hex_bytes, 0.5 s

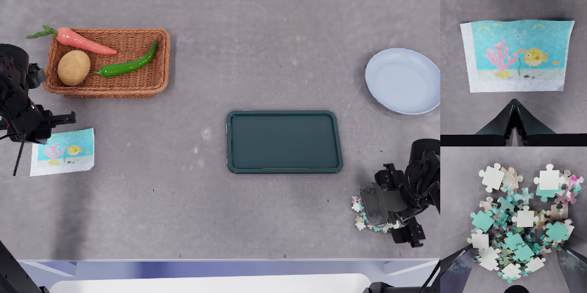R 376 833 222, 1 100 -1, -12 1 99, 74. L -356 747 351, 0 100 -2, 99 0 11, 0. Camera 848, 1 91 41, 100 -1 0

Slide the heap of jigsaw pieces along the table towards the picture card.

8C3816808800800800379800800800800800800FFF
